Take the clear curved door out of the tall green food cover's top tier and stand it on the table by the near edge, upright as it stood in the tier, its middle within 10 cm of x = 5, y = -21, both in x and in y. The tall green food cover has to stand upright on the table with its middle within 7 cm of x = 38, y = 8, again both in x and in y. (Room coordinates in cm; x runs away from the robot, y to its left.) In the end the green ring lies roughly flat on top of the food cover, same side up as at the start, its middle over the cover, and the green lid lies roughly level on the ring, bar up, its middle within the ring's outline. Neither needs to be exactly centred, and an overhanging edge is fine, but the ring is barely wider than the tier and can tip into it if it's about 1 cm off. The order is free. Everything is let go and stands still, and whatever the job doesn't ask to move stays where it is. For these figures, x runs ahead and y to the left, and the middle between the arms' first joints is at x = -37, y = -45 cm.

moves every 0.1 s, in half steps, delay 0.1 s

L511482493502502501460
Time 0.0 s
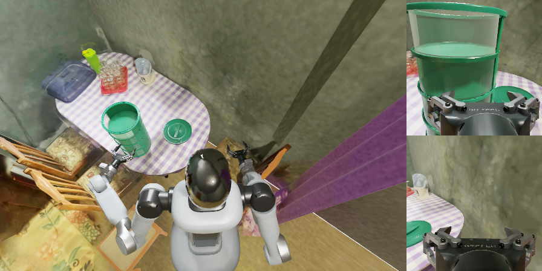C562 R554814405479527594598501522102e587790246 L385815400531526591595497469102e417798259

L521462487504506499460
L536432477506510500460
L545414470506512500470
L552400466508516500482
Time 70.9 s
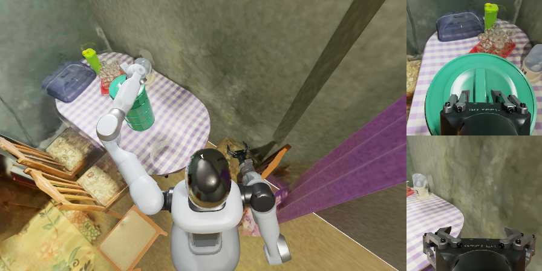C562 R554814405479527594598501522102e587790246 L378772484452577542566500575042e398711362

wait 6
L503488497
L506476493
L516454482502502501500
L523440471501504502500
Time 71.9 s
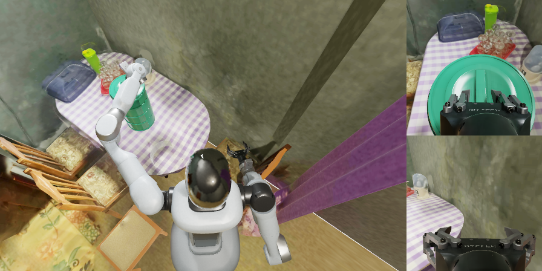C562 R554814405479527594598501522102e587790246 L378769483452577542566501575043e396710360

L528452456505512504500
L530472442508516507500
L526484433506516508500
L540486437508520509500
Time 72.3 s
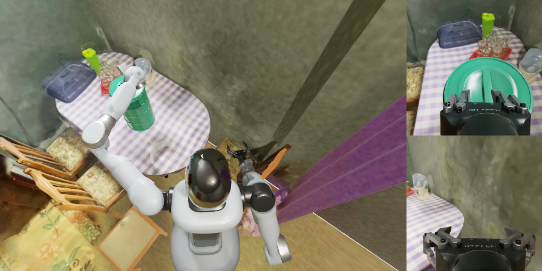C562 R554814405479527594598501522102e587790246 L381760473452574548571500571043e386708350

L534486435510520509500
L529494438506518508500
L524496461503512505500
L518496468503510503500
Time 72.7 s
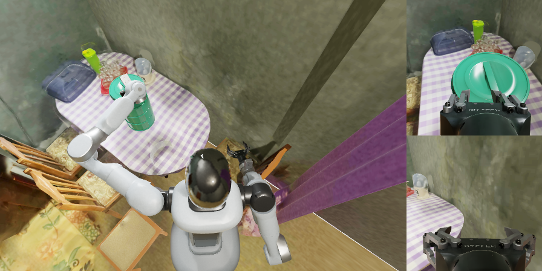C562 R554814405479527594598501522102e587790246 L386758461455568557579500562043e376709337

L512494466505510504500
L512496468505508504500
L516498474503506503500
L513498479504506501500
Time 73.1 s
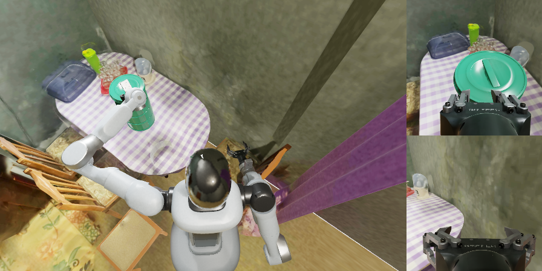C562 R554814405479527594598501522102e587790246 L388756455456565562582500557043e372711330

L507496483
L507498485501504502500e495490482
L507496485e495488482
L505498485502504501500
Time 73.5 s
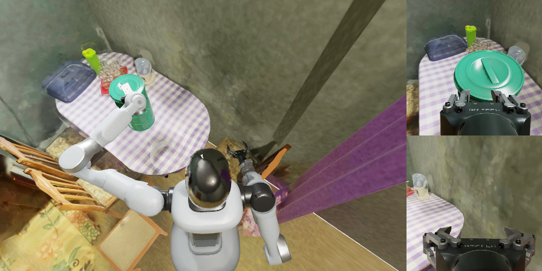C562 R554814405479527594598501522102e587790246 L390756451458564565584501554043e371711326

L504498487
L503500490
L503500497
hold
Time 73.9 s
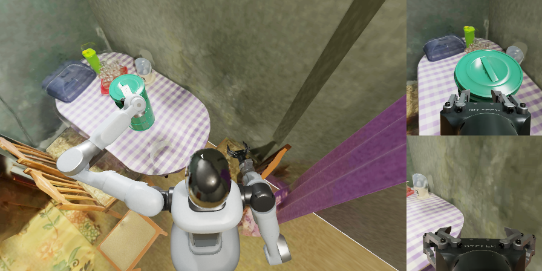C562 R554814405479527594598501522102e587790246 L390755449459563566585500553043e370711324

hold
hold
hold
hold
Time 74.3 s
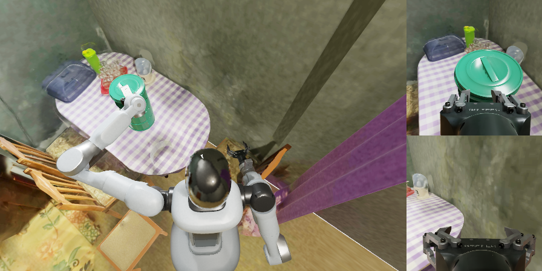C562 R554814405479527594598501522102e587790246 L390755449459563566585500553043e370711324

hold
hold
hold
hold
